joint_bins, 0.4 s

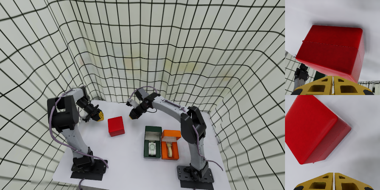R joints 45 119 99 -47 -31 -5, 284 93 119, -12 61 -78, 81 -40 -44, 0. L joints 18 112 79 -90 34 -69, 261 295 100, -25 -66 -71, 94 0 -33, 0. Camera -110 7 793, 66 3 -75, 6 -100 2

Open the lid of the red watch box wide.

120 143 140 121 108 109 0 126 128 122 129 124 104 0
